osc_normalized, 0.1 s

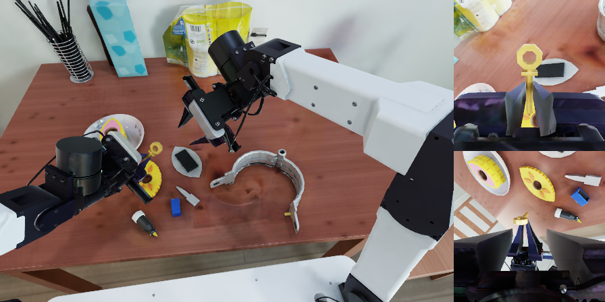R 322 5 212, 6 69 -72, -70 -48 -52, 41. L 313 110 146, 73 -42 -54, -67 -61 -42, 7. Camera -35 -37 623, 59 -6 -80, -11 -99 0

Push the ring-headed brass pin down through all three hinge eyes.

[0.008, 0.040, 0.005, 0.001, 0.006, 0.014, 0.09, 0.005, 0.004, 0.005, 0.012, -0.012, -0.033, 1.00]
